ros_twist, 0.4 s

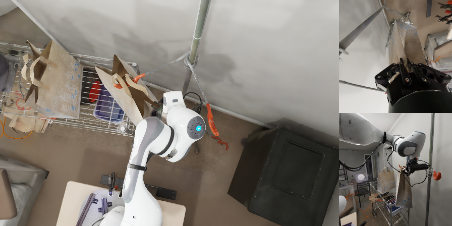R 588 -87 380, 25 47 -84, -91 41 -5, 16. Camera 417 -183 1469, 14 3 -99, 21 -98 0

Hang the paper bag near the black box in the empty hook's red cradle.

twist: {linear: {x: -0.001, y: 0.000, z: 0.000}, angular: {x: -0.01, y: -0.01, z: 0.00}}
gripper: {position: 0.000}
